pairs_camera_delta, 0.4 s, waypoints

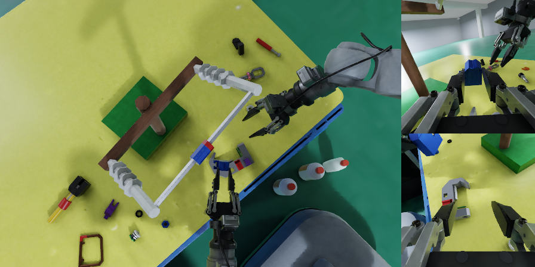R 138 -17 854, -66 46 60, -32 -89 33, 54. L 61 101 787, 3 -97 23, 99 6 11, 26. Camera 957, 0 -19 -98

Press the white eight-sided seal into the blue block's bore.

R: position x=+8 y=-26 z=+20 rotation rx=+20.3 ry=+4.0 rz=-19.2 grip=+1 | L: position x=+0 y=+0 z=+0 grip=-26
